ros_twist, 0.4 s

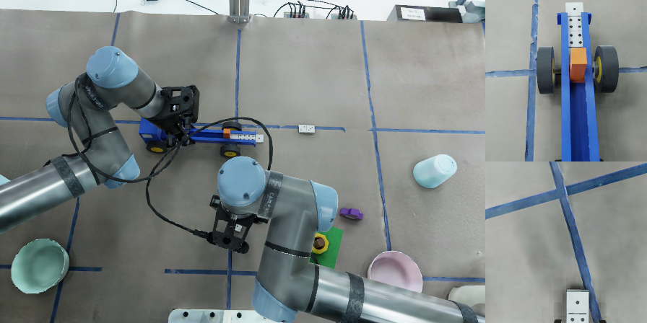R 339 -21 27, 0 0 -100, 28 96 0, 36. L 549 115 42, 0 -35 -94, -100 1 -1, 33. Camera 195 -22 807, 35 0 -94, 2 -100 1

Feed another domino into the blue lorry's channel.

right_twist: {linear: {x: 0.000, y: 0.000, z: -0.011}, angular: {x: 0.00, y: 0.00, z: 0.00}}
right_gripper: {position: 0.036}
left_twist: {linear: {x: 0.000, y: 0.000, z: 0.000}, angular: {x: 0.00, y: 0.00, z: 0.00}}
left_gripper: {position: 0.000}
